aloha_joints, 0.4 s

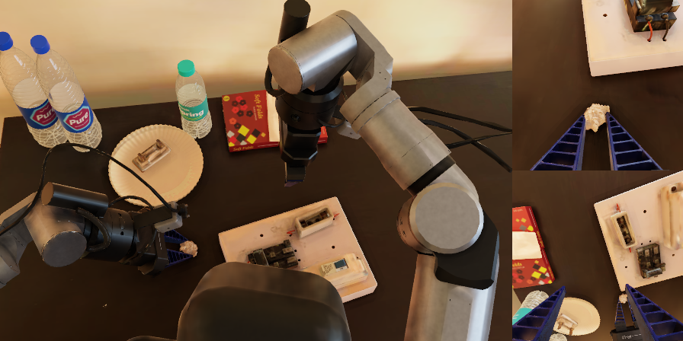R joints -120 -34 77 -50 -113 99 38, 442 -22 175, 0 3 -100, -98 -17 0, 79. L joints -11 74 -7 -130 92 56 120, 322 149 14, 25 -66 -71, -93 -35 0, 27. Camera -41 -34 994, 49 7 -87, 14 -99 0
[-0.185, 1.296, -0.125, -2.266, 1.612, 0.982, 2.091, 0.26, -2.101, -0.591, 1.343, -0.871, -1.975, 1.721, 0.659, 0.77]

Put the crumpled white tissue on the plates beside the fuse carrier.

[-0.230, 1.372, -0.017, -2.296, 1.733, 1.037, 2.024, 0.00, -2.101, -0.591, 1.343, -0.871, -1.975, 1.721, 0.659, 0.77]
